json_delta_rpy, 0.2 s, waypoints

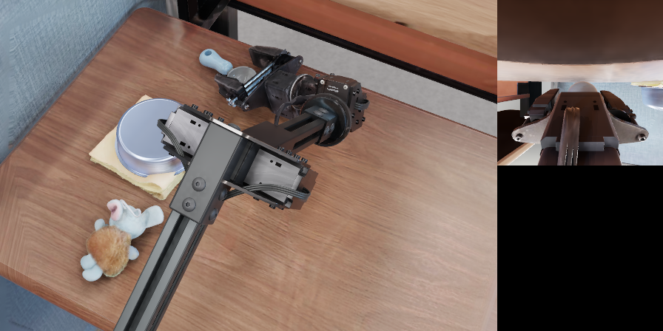R 473 116 24, 24 90 -38, -97 26 0, 54. Camera 11 -137 633, 48 25 -84, 47 -88 0

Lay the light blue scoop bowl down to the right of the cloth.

{"arm": {"position": {"x": 0.0, "y": 0.0, "z": -1.2}, "rotation": {"roll": 0.1, "pitch": -0.4, "yaw": 0.5}, "grip": 0.85}}
